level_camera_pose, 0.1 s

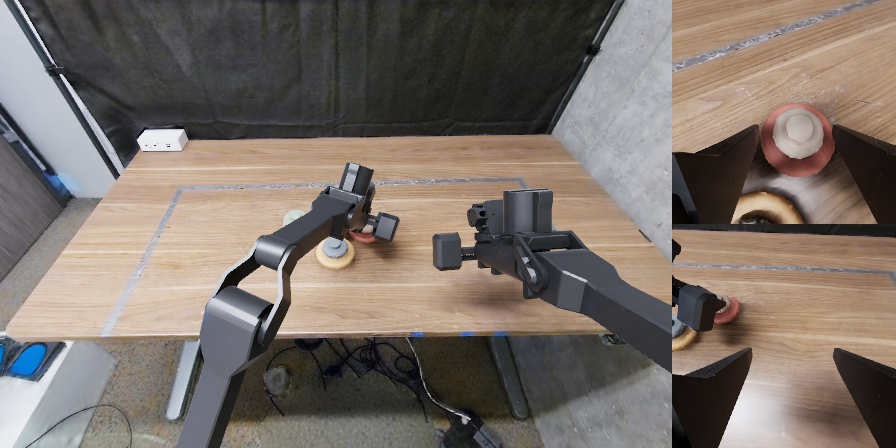R 252 479 405, -8 64 76, 100 1 10, 75. L 62 570 556, 29 71 64, 90 1 -43, 66. Camera 622, -1 72 69, 100 1 0
R563620351492564576600501510075 L516642389529571564590501457066

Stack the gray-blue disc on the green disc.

L508638381527572564592501460079
